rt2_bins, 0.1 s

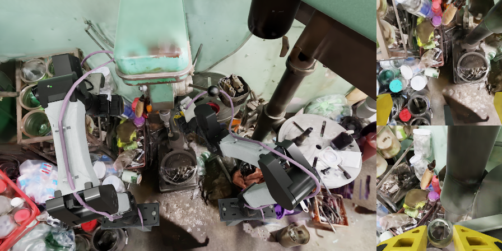R 339 18 547, 72 57 -40, 62 -78 0, 24. L 281 268 691, 46 -1 -89, 1 -100 2, 94. Camera -138 14 1245, 52 -3 -85, -6 -100 0

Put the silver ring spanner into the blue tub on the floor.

0 127 127 129 126 129 128 220 128 128 128 128 128 128 0
